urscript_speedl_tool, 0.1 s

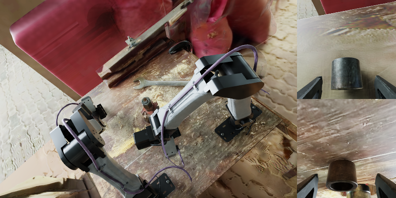R -101 723 234, -11 94 32, -96 -1 -29, 65. L -473 728 380, -44 59 68, 87 9 48, 60. Camera 751, -21 85 48, 97 24 0

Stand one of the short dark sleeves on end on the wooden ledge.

speedl(in_tool([0.000, 0.000, 0.000, 0.00, 0.00, 0.00]), a=5) # right
rq_move(73) # right
speedl(in_tool([-0.007, 0.000, 0.012, 0.01, 0.02, -0.02]), a=5) # left
rq_move(88) # left
